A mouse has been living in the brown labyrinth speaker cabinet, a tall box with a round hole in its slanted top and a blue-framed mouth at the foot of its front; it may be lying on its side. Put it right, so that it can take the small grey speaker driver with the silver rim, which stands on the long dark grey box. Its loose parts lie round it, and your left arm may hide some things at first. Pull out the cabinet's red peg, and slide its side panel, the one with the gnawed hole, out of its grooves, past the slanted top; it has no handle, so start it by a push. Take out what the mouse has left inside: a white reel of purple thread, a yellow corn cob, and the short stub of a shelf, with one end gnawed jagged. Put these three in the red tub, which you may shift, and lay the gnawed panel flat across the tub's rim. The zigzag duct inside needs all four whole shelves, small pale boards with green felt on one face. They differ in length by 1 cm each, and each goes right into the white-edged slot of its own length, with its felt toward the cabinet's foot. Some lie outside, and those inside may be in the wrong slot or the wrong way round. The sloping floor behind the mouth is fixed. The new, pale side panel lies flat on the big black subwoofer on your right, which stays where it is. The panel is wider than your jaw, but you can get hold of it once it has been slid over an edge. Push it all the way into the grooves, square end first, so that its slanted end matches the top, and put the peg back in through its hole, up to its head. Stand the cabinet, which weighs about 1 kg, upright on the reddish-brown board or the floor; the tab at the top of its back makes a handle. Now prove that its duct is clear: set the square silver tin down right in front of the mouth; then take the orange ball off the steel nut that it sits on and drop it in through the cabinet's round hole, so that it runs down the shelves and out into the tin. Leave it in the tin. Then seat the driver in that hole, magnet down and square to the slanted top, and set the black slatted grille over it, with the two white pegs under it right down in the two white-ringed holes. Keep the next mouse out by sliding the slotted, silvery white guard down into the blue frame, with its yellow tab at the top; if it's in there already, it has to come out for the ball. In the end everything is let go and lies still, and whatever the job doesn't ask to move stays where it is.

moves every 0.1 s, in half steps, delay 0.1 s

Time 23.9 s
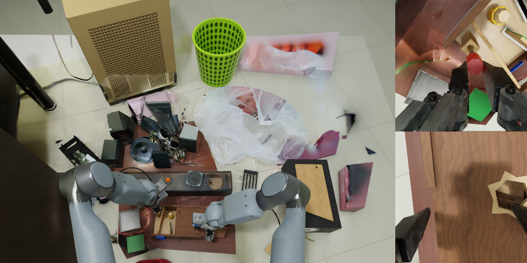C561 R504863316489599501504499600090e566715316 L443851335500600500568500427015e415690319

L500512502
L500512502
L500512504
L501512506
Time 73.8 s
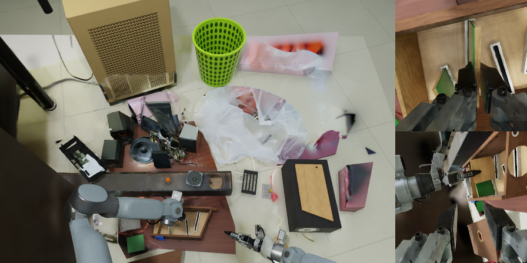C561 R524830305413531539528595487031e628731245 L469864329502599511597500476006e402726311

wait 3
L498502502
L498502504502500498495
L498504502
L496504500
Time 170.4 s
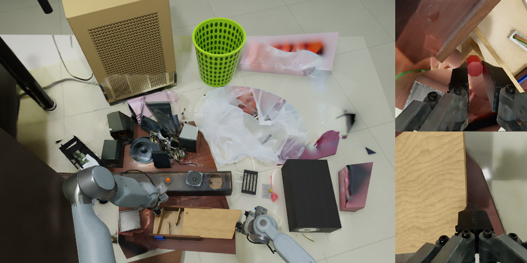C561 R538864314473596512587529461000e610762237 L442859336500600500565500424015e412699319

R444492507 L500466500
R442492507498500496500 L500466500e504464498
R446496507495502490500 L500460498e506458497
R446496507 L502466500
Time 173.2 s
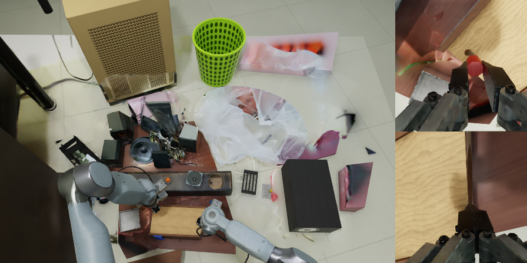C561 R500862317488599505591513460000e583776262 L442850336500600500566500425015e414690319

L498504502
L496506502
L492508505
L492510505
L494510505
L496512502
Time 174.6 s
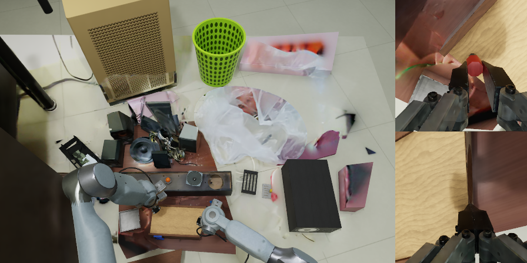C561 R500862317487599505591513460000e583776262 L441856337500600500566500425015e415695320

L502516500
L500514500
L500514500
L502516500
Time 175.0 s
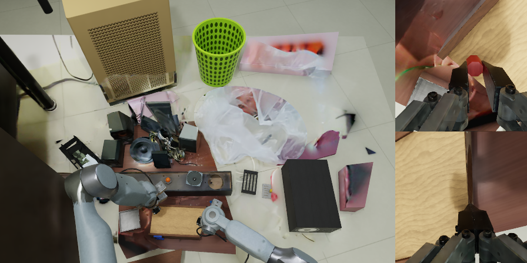C561 R500862317487599505591513460000e583776262 L441858337500600500566500425015e415697320

L502510502
L502504502
L500500500
hold
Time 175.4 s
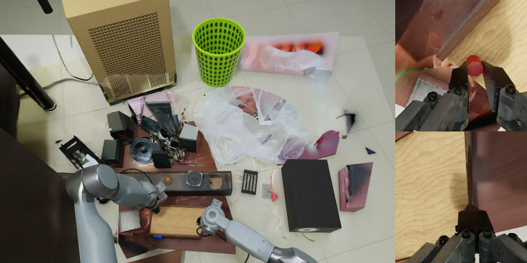C561 R500862317487599505591513460000e584776261 L441859337500600500566500425015e416698320

L500498500
hold
R530498501502498502535 L500500500500500500517
R560496503504494502535 L500500500500500500517
R570500498504494502529 L500500500500500500514
R560506501510482505510 L500500500500500500505
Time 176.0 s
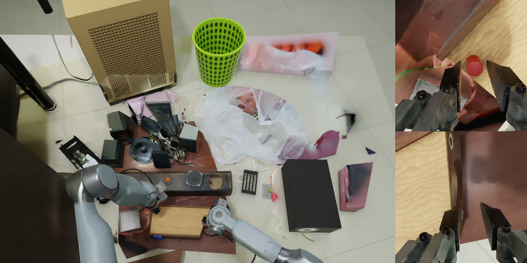C561 R509861319486599508592516463033e591772259 L441859337500600500566500425030e416698320

R563514508517472509500
R548514502510482503500
R546514498510482503500
R549514508515472509500
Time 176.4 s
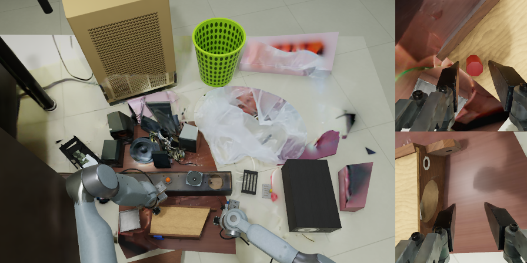C561 R517862322478596516595525480034e602766255 L441859337500600500566500425031e415697320

R554518501508482503500
R544518502508482503500 L490472495500504500500
R537514507515472509500e540454498 L481444492500510500500
R544516502510484501500e535458505 L484456495500506500500
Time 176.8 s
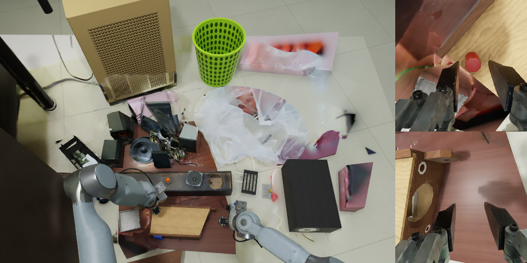C561 R526864324470593522595531500034e609759252 L440854336500600500563500422031e414695319

R524512500510482501500 L471486485500516502500
R498504498515472509500 L451504472500528502500
R510508497515468509500 L437508465500532502500
R512510499515468509500 L437510467502532502500
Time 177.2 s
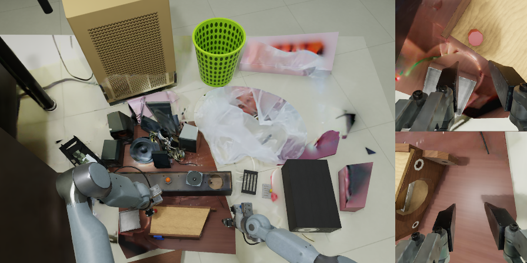C561 R527865325461589525592535520034e614753253 L432852333500600501549501413031e412690318

R510510501517470509500 L439518463500530500500
R512510501517470507500e511478513 L434524460500526500500
R510508497508482503500e507482515 L453518472500514502500
R510508501508484501500 L457526472498508502500
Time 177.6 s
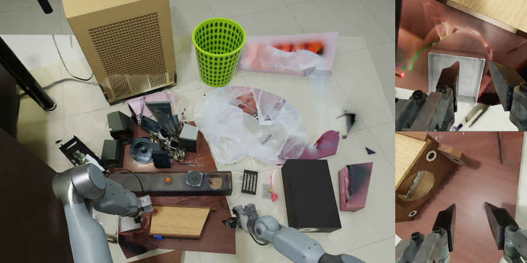C561 R528865326451583526584536541034e617750254 L421856326500600502532502405031e409691317

R504506500510480505500 L457536474500512500500
R508508499510480505500 L445542469500512502500e471538493
R510508501510480505500 L445544469500510502500e469540491
R506508503512478505500 L449546470500510500500
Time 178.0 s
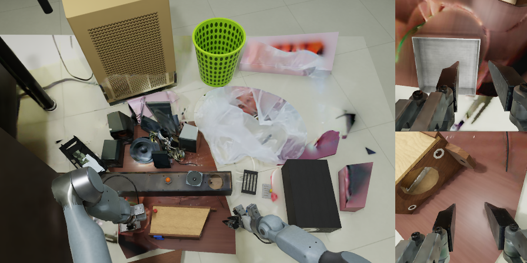C561 R527865327443578525575536556034e617748256 L413863321500600502524502403031e406697317

R508508503510480505500 L451542472500510500500
R504508502513476507500 L464524483
R504508504517470507500 L484508495e479510490
R503510510519470506500 L496502504e479502490
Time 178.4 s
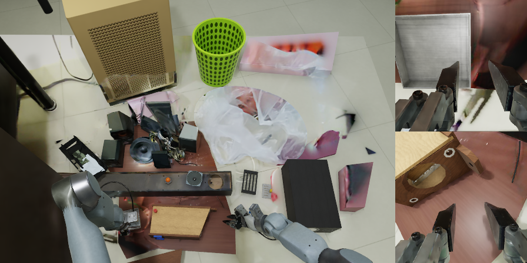C561 R527865327434572522560533573034e615749259 L407868317500600502519502402031e403702315

R501510516519470506500
R500510520521470506500
R498510524523472506500
R496510526523472506500
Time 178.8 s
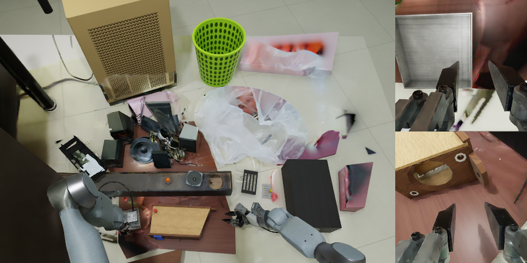C561 R525865331426565517541523588034e611751264 L407869317500600502520502402031e401703314

R494510525521472506500 Le485500493
R502510518512484503500e475520514 Le483502491
R503510516512486501500e477520510
R497508514514484505500
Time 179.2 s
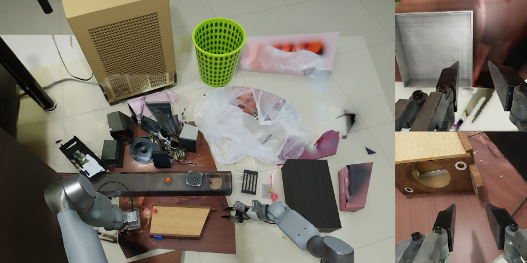C561 R524866335421560513525513596034e606755268 L407869317500600502520502402031e399703313

R493508515512484505500
R503508510506492501500
R503506512506492501500
R499504510510486501500
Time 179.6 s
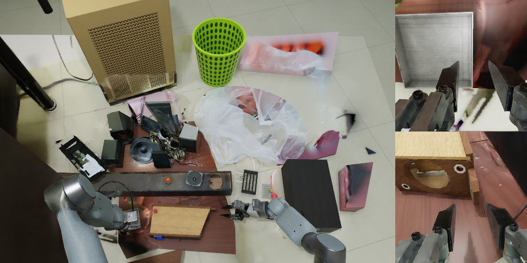C561 R522866337418557509516507598034e601758272 L407869317500600503520502402031e399703313

R495504516512486503500
R499506514510486503500
R503508506506492499500 Le490500495
R507506505 Le490500495
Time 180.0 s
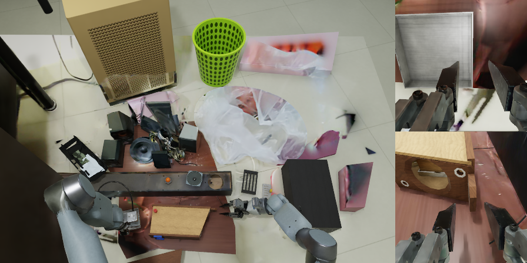C561 R521866340416554506507499600034e597760275 L407869317500600502519502402031e399703313

R506504499
R504504498
R504504498
R504504498
R502504498
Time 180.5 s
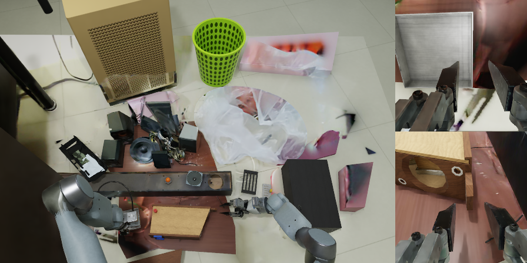C561 R521867340416555506507499600034e597760275 L407869317500600503520502402031e398703313

hold
hold
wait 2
R478512500
R458524502
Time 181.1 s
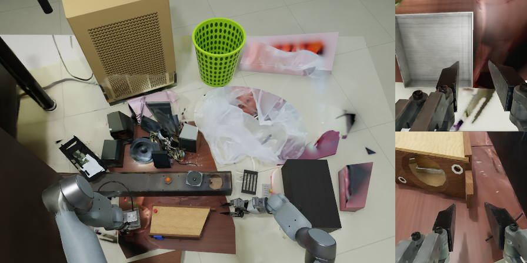C561 R521868340417555506507499600034e595761276 L407869317500600503520502402031e398703313

R444530501
R450534498498498500500
R474522498498498500466
R494510499500500500466
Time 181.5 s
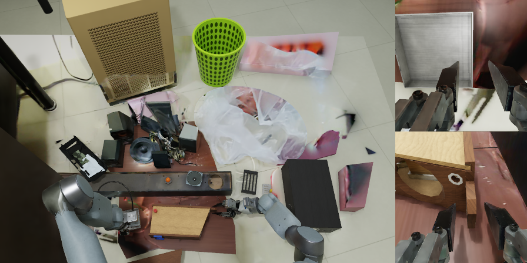C561 R510872340416554505505499600024e589764278 L407869317500600503520502402031e398703313

R506504499500502498476
R504502496498500500492
R502502498498500500492
R502502498500500500492
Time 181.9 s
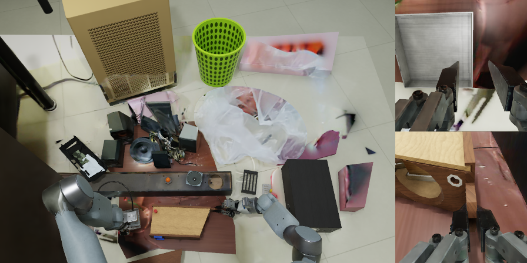C561 R511872341416554505506499600009e588764278 L407869317500600503520502402031e398703313

R502502498
R502502498
R502502498
R502502498
R502502498
R502502498
R504474502499500488492
R508444503498498478492
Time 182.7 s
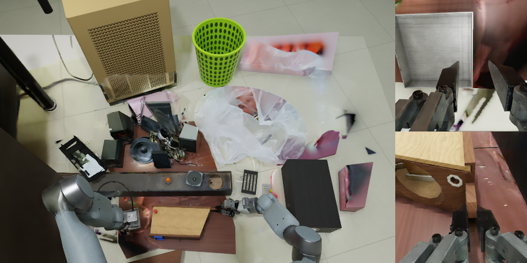C561 R512872340418558505507500600009e591762278 L407869317500600503520502402031e398703313

R503428508500496482492e567450488
R501424516503492486492e548458496
R510424519501492484492
R518428524501492484492
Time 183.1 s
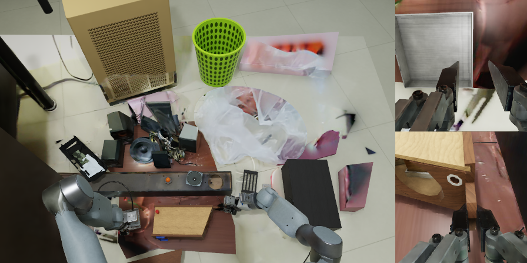C561 R516861341429570501503501600009e602753277 L407869317500600503520502402031e398703313

R523432530503492484492
R529434528503492484492
R531438527503492486492
R533440531503492484492
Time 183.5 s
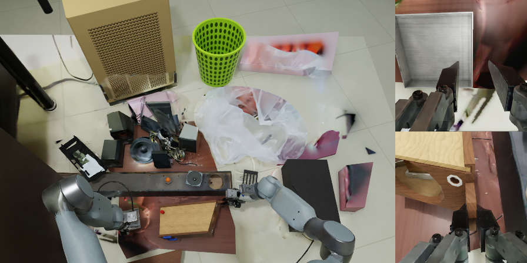C561 R523851345438578499498500600009e607744280 L407869317500600503520502402031e398703313

R535438533502490482492
R531442533503490484492
R533444535503492484492
R535442535502490480492
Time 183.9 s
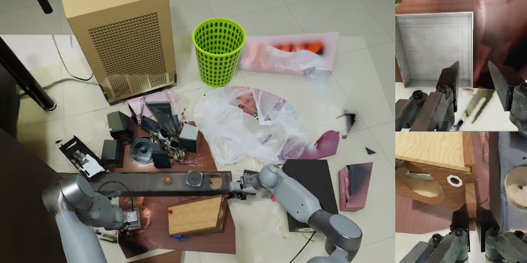C561 R531842350449586495491500600009e608737283 L407869317500600503520502402031e398703313

R533444535504490482492
R531442537506490481492e498472518
R529438538504490478492e494470523
R523440536504490480492
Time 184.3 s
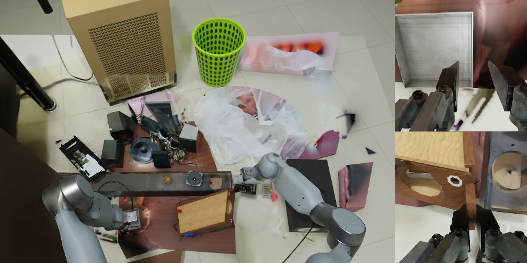C561 R539833356464593493484501599009e608730287 L407869317500600503520502402031e398703313

R516434539508490477492
R515430535507488471492
R504446526506490479492
R483450516507492483507
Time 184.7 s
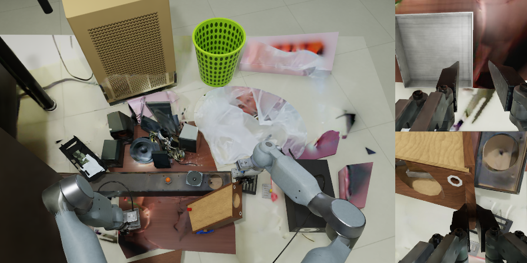C561 R543822362481598496477500597009e605724293 L407869317500600503520502402031e398703313

R472450506506494481500
R450446500503494490500 L500522500499500494500
R439454493500496502500e484468522 L500546500499500488500
R437464490499498508500e489472517 L494560499499500488500
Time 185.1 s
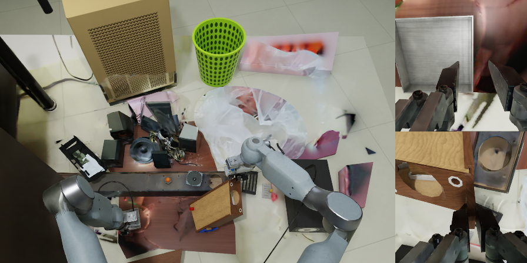C561 R536814361488599497475500597009e602719297 L408873317505600502519501402031e397707312

R439468487499498508500 L492560501501500488500
R436472486499500508500 L494536503501500492468
R432472482499500508500 L492514501500498498468
R428476482499498508500 L498500502500498500479
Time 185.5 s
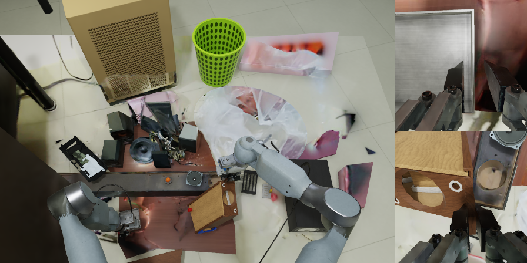C561 R525809359483599496476500597009e600716299 L407880317510599502519500402002e396714311

R428478482499498508500e478484520
R430482482499498508500e478482520
R434486484499498506500
R434490484499498506500
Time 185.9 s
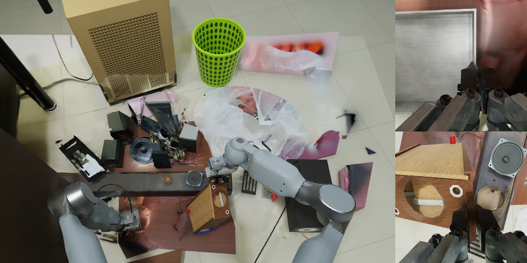C561 R512806355479598495475500597009e596715302 L407880317510599502520500402002e396714311

R432492484499500506500
R438496483499500508500 L510472499501500506499
R444498485499498506500 L518444496501500510499
R455500490498500504500e481494514 L528436494501502510499
